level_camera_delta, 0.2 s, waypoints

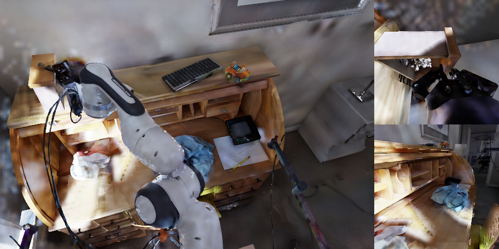R -522 546 659, -94 -9 33, 13 -99 10, 18. Camera 1334, 0 80 60, 100 -1 0

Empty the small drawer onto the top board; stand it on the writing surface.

R512483498499499513482
